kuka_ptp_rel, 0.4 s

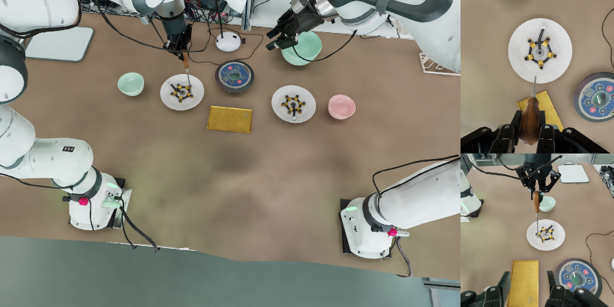R joints 34 -5 -1 -118 50 128 -84, 452 -86 419, -2 71 -71, 100 2 0, 49. L joints 7 0 -40 -115 -5 115 -95, 460 216 319, -4 -8 -100, 91 -42 0, 24. Camera -230 -12 1044, 40 3 -92, 9 -100 1

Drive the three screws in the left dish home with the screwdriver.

R: GRIP(48.5)
L: PTP_REL {A1 -0.09, A2 -1.79, A3 -0.27, A4 -2.04, A5 0.53, A6 2.50, A7 -34.63}
L: GRIP(0.0)
